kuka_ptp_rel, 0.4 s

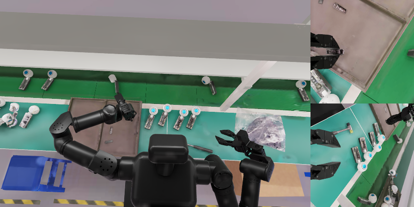R joints 53 -19 -65 -152 -16 42 80, 226 -359 178, 47 50 -73, 72 -69 -1, 43. L joints -85 69 -104 -128 162 -2 75, 359 223 62, -1 -1 -100, 49 -87 0, 17. Camera -33 44 1276, 39 0 -92, 3 -100 1

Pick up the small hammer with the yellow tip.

R: PTP_REL {A1 4.25, A2 -1.53, A3 3.38, A4 -0.11, A5 0.91, A6 -4.30, A7 -2.34}
R: GRIP(41.9)
L: PTP_REL {A1 -0.24, A2 -1.66, A3 -0.10, A4 0.55, A5 -0.85, A6 3.37, A7 0.01}
L: GRIP(3.4)
